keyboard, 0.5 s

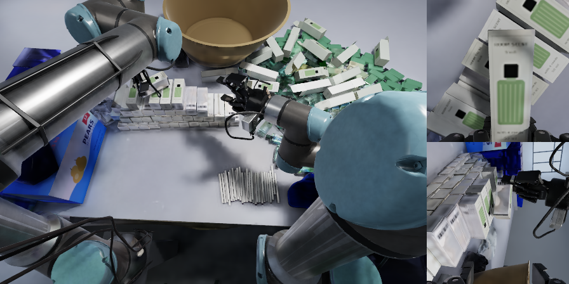R 18 511 424, -75 27 61, -20 -96 17, 67. L -265 554 462, -22 97 -14, 53 0 -85, 38. Camera 750, -2 91 42, 100 2 0

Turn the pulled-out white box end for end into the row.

L> f1 s15 q17 x38
